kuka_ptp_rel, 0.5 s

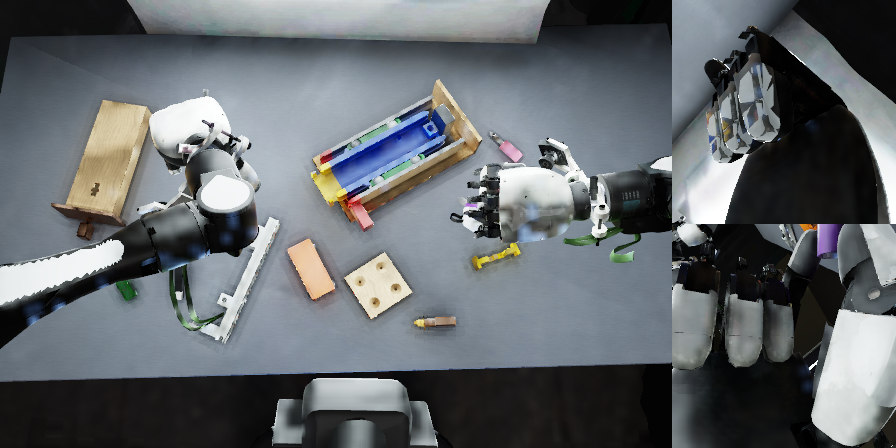R joints -54 -62 93 -64 87 -49, 403 -182 108, -16 35 -92, 9 -92 -37, 16, tips 39 92 67, 40 52 74, 25 72 4, 39 72 -9, 55 69 -26. L joints 18 -70 55 71 80 -36, 469 181 130, 27 -44 -85, 86 51 1, 74, tips 24 -120 73, 30 -23 76, 17 -69 6, 32 -69 -7, 46 -70 -20. Camera 155 8 867, 29 2 -96, 0 -100 -2

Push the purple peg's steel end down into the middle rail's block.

R: PTP_REL {A1 6.21, A2 -1.07, A3 0.15, A4 5.00, A5 -13.50, A6 16.87}
R: GRIP(0.0)
L: GRIP(78.7)
